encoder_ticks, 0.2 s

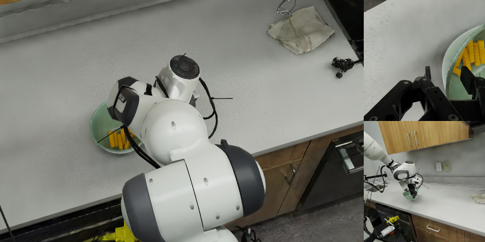R joints -25 -6 44 -148 37 145 -5, 420 183 266, 2 29 -96, 8 95 29, 45. Camera -255 37 1564, 48 4 -87, 8 -100 0
1766,1976,2553,363,2465,3699,1988,45

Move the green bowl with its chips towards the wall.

1762,2004,2562,370,2439,3726,2014,5
